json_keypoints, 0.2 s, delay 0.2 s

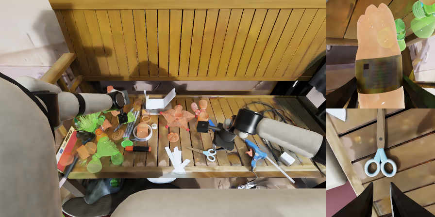R 412 -154 71, 4 15 -99, 94 -33 -1, 22. L 646 308 117, 62 48 -62, -50 85 15, 50. Base. Camera 65 61 657, 70 0 -72, 0 -100 0
{"right": {"points": [407.1, -172.3, 189.5, 392.2, -147.5, 71.2, 431.4, -161.5, 70.7]}, "left": {"points": [571.5, 251.1, 191.7, 628.8, 338.0, 122.6, 663.9, 278.4, 112.2]}, "base": [0.0, 0.0, 0.000]}

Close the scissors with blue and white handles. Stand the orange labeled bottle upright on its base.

{"right": {"points": [407.2, -172.2, 189.5, 392.6, -147.7, 71.1, 430.9, -161.3, 70.6]}, "left": {"points": [575.1, 253.5, 188.1, 633.9, 338.9, 120.0, 665.9, 285.5, 109.9]}}
